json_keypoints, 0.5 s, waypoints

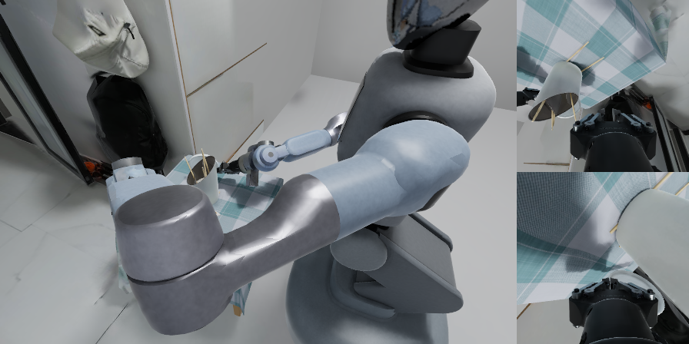R 581 -138 35, 82 -11 -56, 49 64 58, 3. L 631 131 184, 45 -58 -68, 77 64 -3, 17. Camera 111 569 775, 27 -70 -67, -93 -36 0
{"right": {"points": [482.8, -124.5, 102.3, 575.5, -145.6, 28.1, 586.7, -130.9, 41.4]}, "left": {"points": [576.2, 199.9, 265.8, 644.7, 142.6, 183.6, 616.6, 119.1, 184.7]}}

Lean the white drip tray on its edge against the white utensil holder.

{"right": {"points": [478.4, -106.0, 86.0, 571.7, -126.2, 12.6, 581.5, -113.2, 24.2]}, "left": {"points": [576.2, 199.9, 265.9, 645.0, 143.0, 183.5, 616.2, 118.9, 184.6]}}
